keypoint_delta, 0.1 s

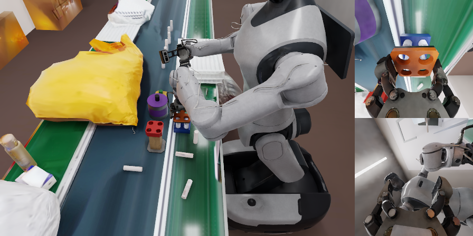R 22 573 946, -12 -40 -91, 25 87 -42, 105. L 26 834 802, 1 100 4, 100 -1 -7, 95. Camera 919, 0 73 69, 100 0 0

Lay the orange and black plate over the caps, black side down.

R501500500498498501501506498 L504515506456502491539500488
